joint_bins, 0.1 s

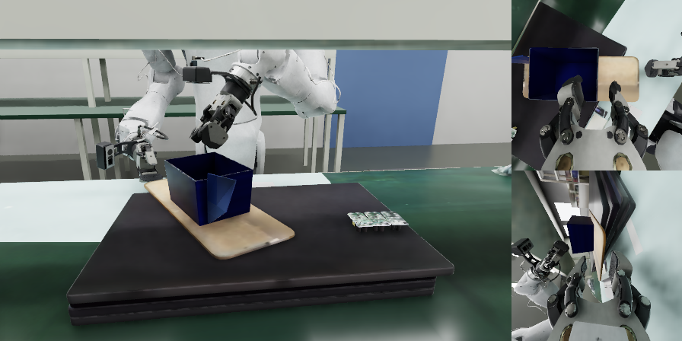R joints -129 -97 105 -110 -4 -24 38, 273 -192 77, 91 38 -16, -12 -14 -98, 42. L joints 67 -83 -54 -113 66 -17 -76, 384 -55 186, 37 -58 -72, -87 -50 -3, 45. Camera 1114 -11 353, -94 10 -31, 10 99 0

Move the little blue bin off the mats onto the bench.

129 130 125 131 131 127 125 89 126 126 129 132 128 128 129 93
